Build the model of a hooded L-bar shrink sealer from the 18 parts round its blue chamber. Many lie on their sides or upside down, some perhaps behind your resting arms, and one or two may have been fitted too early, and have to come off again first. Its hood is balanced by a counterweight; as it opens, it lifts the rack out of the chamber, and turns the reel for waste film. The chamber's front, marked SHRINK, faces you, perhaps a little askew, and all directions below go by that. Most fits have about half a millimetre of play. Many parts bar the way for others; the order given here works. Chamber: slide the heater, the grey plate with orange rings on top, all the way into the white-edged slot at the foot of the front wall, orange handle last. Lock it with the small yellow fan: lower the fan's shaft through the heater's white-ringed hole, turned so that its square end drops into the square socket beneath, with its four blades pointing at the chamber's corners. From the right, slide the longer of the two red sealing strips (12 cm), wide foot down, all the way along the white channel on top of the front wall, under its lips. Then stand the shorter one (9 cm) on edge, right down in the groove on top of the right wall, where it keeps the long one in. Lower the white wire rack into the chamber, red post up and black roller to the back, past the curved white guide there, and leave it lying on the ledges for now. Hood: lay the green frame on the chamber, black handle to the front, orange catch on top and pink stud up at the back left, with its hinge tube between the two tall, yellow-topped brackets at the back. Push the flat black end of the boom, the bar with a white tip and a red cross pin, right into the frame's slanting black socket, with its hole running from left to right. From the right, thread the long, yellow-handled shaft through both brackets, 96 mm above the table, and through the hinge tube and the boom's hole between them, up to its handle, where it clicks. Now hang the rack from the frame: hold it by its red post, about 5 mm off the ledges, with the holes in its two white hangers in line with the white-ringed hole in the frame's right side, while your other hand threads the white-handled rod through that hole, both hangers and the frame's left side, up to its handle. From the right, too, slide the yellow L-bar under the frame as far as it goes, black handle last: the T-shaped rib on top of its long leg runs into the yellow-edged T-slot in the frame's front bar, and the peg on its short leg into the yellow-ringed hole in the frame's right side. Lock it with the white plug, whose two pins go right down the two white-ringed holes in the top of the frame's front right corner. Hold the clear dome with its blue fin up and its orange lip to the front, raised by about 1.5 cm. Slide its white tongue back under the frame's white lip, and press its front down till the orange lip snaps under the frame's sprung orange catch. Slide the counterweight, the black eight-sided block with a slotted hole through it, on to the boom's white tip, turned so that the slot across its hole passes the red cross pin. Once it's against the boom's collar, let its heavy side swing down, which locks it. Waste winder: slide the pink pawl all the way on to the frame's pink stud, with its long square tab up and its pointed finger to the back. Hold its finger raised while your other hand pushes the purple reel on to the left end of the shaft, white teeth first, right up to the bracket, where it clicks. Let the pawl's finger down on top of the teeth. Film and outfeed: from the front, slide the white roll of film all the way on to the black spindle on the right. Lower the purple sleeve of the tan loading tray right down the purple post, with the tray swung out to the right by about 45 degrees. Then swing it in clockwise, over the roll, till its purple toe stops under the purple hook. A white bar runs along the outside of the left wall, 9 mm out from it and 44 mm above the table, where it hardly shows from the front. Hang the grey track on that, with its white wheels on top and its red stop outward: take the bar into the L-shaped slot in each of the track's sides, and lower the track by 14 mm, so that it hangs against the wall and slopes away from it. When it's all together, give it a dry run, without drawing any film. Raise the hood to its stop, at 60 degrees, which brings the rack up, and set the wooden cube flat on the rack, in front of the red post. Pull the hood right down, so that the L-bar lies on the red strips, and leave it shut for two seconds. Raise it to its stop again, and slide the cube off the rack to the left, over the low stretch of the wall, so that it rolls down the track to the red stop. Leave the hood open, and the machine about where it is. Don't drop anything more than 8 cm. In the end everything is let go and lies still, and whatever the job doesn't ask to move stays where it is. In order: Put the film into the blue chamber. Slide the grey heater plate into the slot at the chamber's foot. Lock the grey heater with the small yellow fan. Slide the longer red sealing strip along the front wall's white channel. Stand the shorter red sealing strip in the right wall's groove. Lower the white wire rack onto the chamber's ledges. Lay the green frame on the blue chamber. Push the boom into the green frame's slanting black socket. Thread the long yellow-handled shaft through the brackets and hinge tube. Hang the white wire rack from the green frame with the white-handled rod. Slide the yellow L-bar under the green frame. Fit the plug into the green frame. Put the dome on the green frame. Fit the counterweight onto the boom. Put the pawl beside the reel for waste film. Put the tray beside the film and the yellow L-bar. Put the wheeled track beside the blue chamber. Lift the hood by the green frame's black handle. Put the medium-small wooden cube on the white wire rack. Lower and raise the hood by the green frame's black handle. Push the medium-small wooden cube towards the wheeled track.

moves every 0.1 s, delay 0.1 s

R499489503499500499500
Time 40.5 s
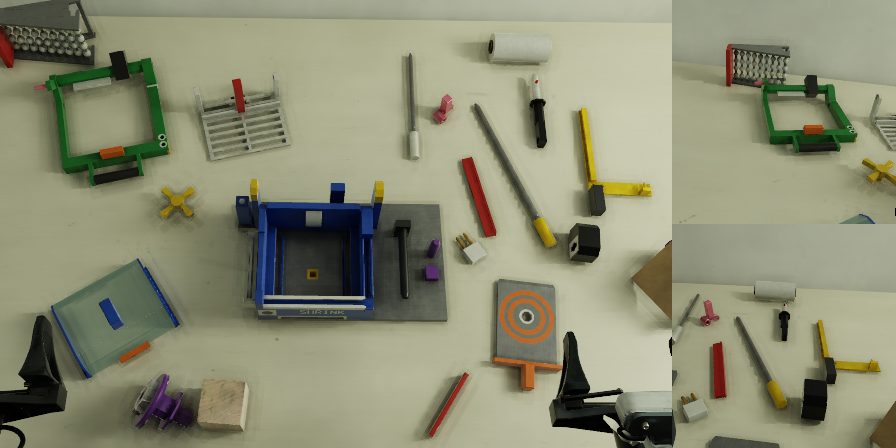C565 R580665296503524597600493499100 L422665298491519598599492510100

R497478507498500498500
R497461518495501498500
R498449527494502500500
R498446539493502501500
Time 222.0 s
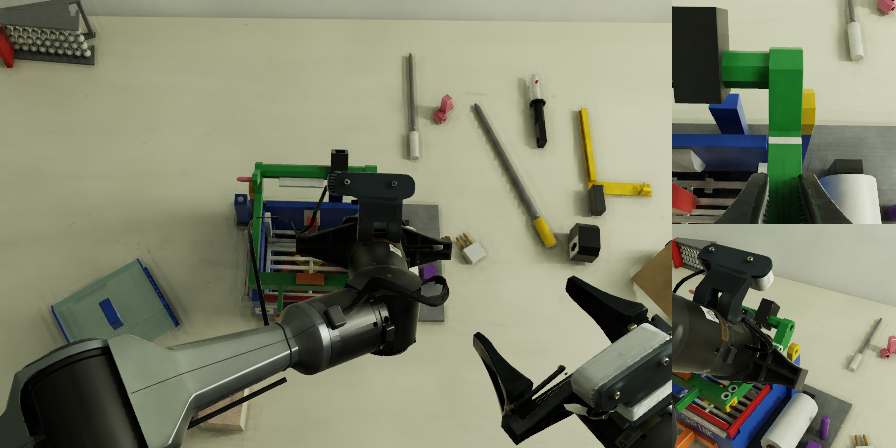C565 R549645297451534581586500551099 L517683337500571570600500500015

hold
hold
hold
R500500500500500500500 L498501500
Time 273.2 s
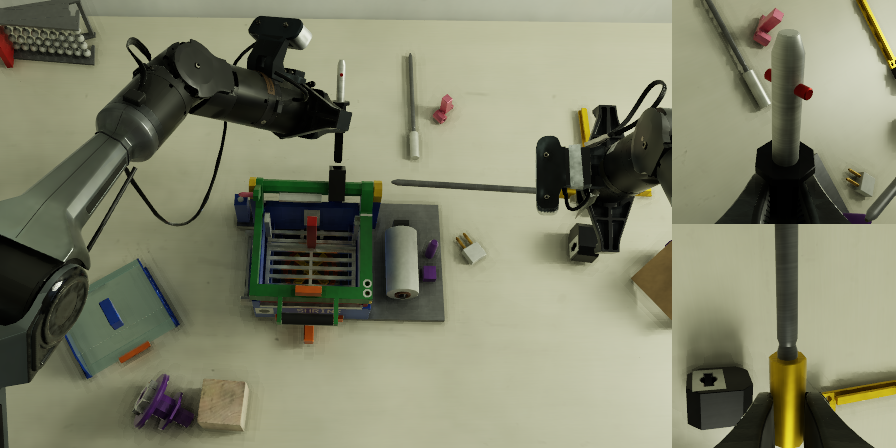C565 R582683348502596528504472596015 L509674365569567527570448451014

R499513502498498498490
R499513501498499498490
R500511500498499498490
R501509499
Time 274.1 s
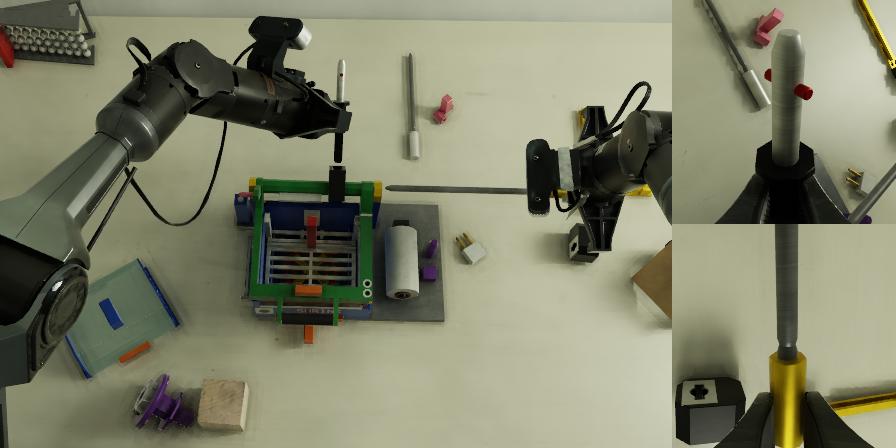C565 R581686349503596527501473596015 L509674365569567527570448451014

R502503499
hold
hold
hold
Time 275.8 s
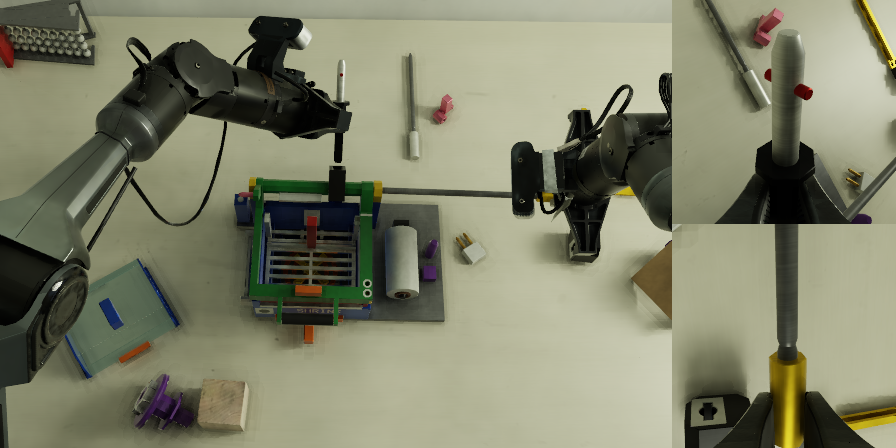C565 R577687348504596526503474596015 L509674365569567527570448451014

R489499501
R489499501
R487499501
R486499501
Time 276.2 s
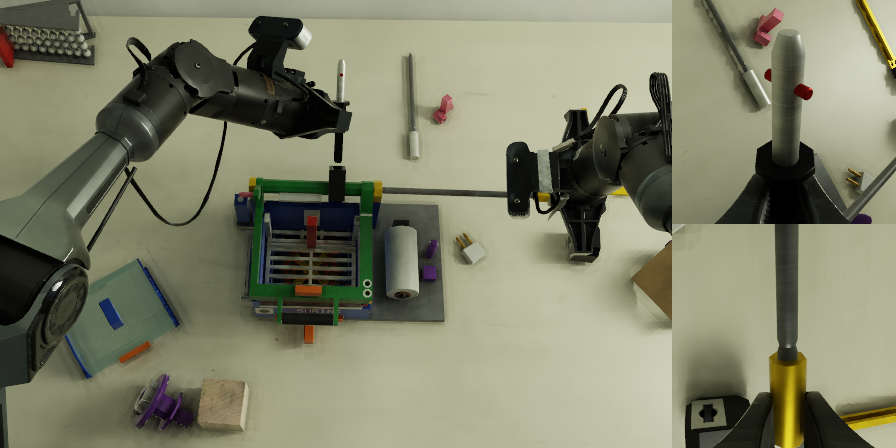C565 R576687348505596526503474596015 L509674365569567527570448451014

R486499501
R486498501500499502500
R485498501
R485497501
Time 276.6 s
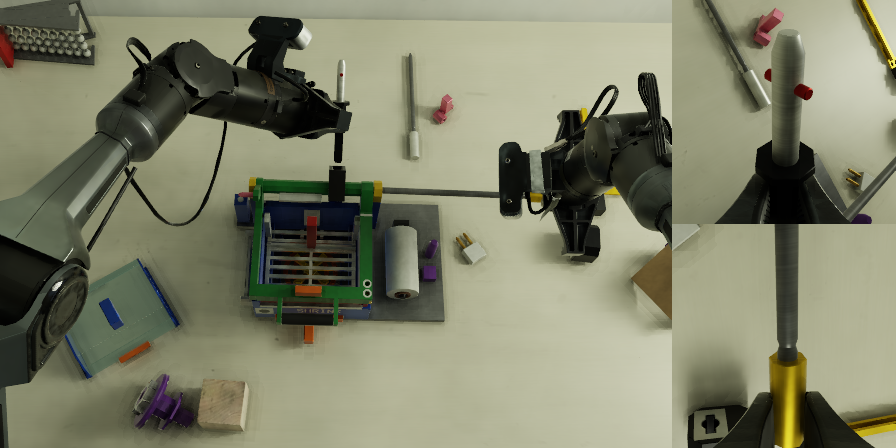C565 R574688348505596526503474596015 L509674365569567527570448451014

R484497501
R487497501
R490497501
R492496501
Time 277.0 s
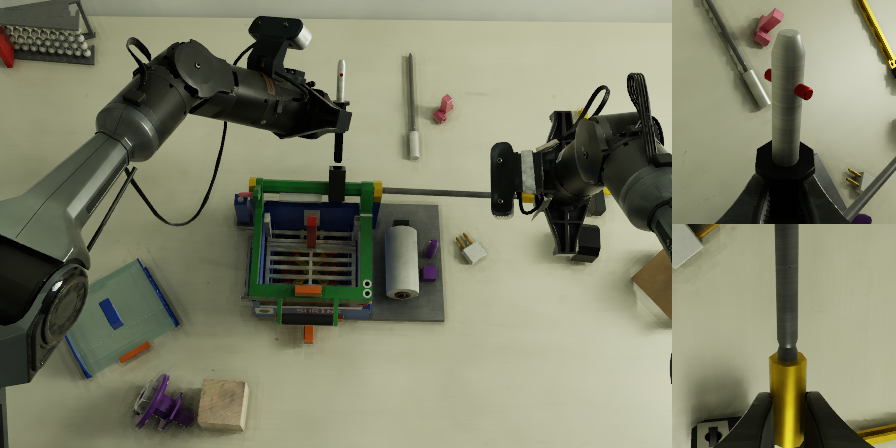C565 R572688348505596526503474597015 L509674365569567527570448451014

R492496501
R492496501
R492496501
R494497501
R496498501
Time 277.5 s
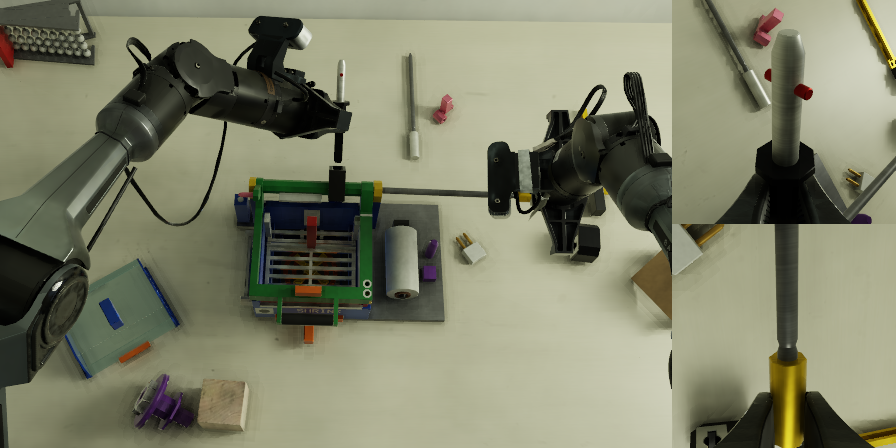C565 R571688348504596526503474596015 L509674365569567527570448451014

R498498500
R498499500
hold
hold
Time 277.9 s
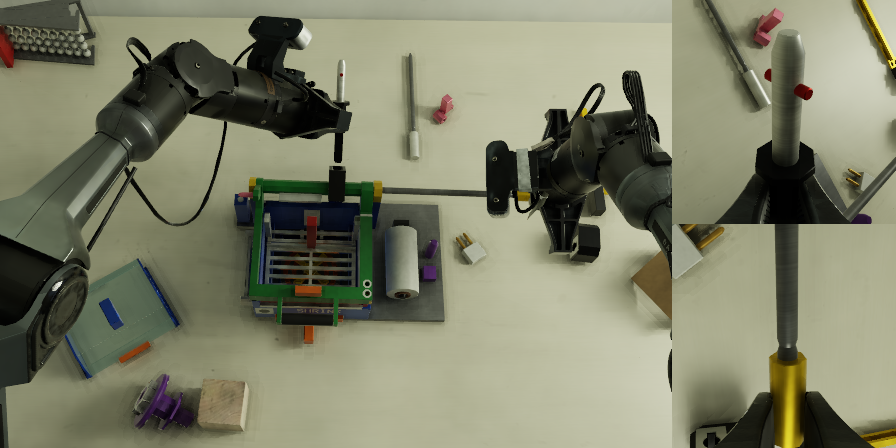C565 R571687348504596526503474596015 L509674365569567527570448451014

hold
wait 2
L501501499500500500506
L501502498
L501503497
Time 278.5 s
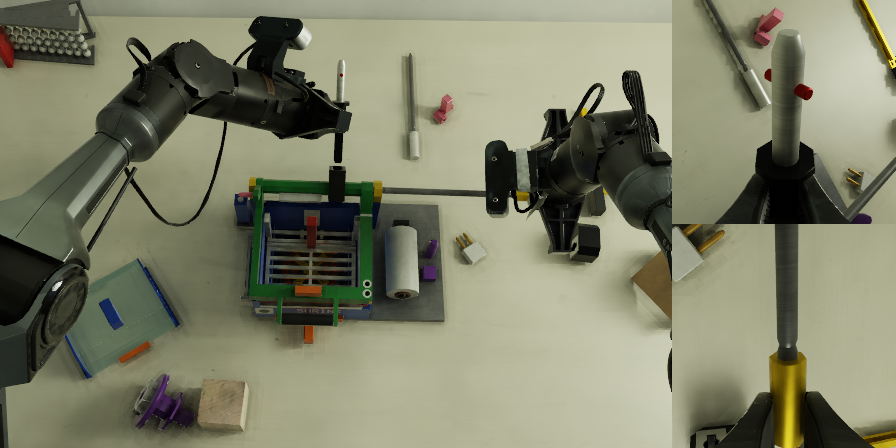C565 R570687348504596526503474596015 L509675365569568526570448451014

L501504497
L502503497
L502503498
L502502498
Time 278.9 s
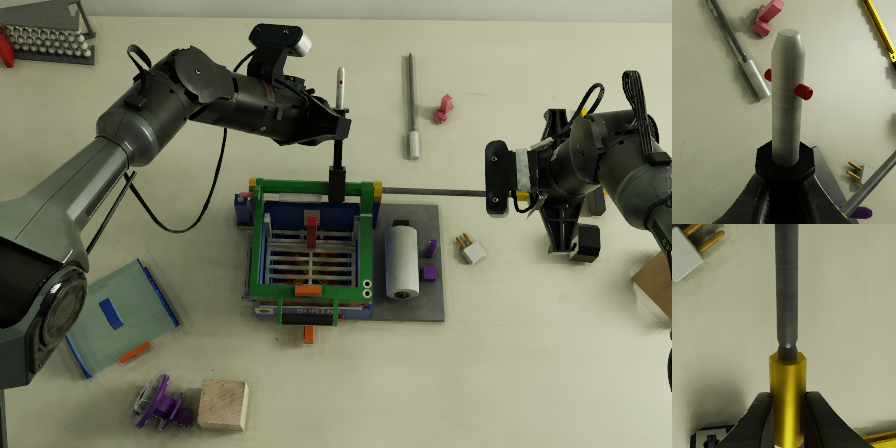C565 R570687348504596526503474596015 L509676363569568526570447451014

L502503497
L501504496
L501505495
L501505496
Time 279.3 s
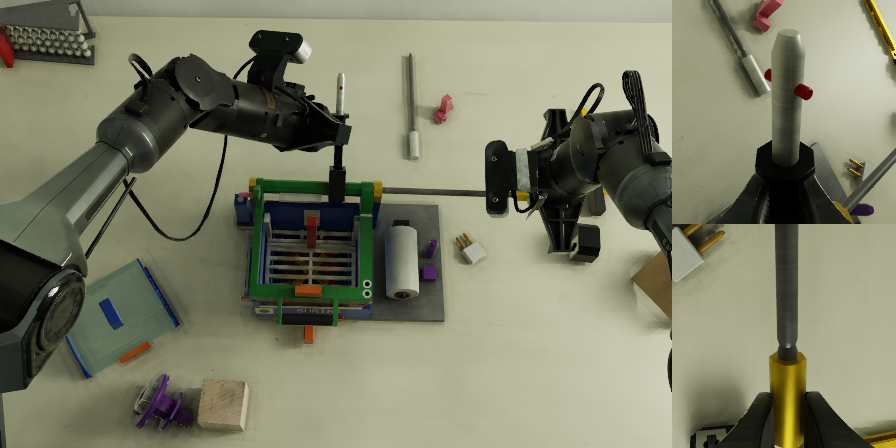C565 R570687348504596526503474596015 L509677362569568526570448451014

L501504496
L501504496
L501504496
L501505496
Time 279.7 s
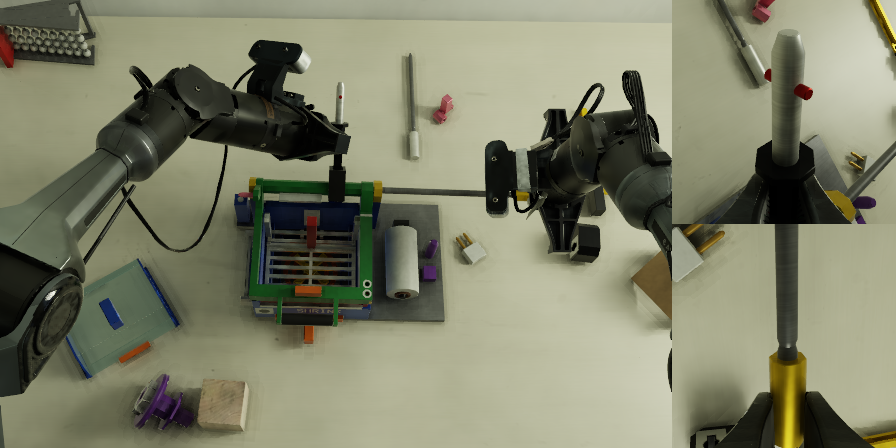C565 R570687348504596526503474596015 L509679360569568526570447451014

L501505496501501501500
L501504496
L501504496
L500505496
